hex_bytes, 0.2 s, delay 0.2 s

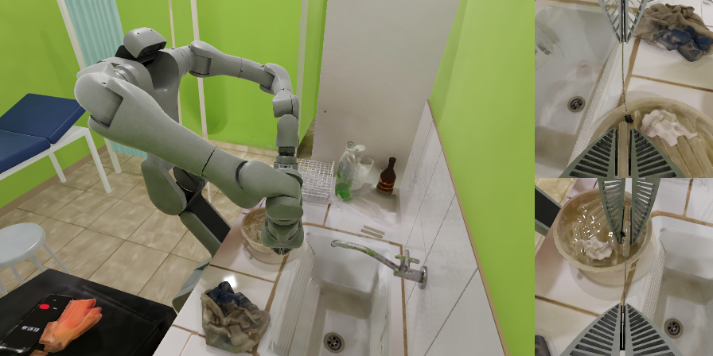R 40 650 587, 2 92 40, 100 0 -5, 2. L 51 694 720, -5 83 -55, -100 0 9, 15. Camera 777, 0 56 83, 100 0 0

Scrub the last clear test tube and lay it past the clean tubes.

7F78157EB7EC7F27FEFFF7E184380C7FF7FF7F7E13
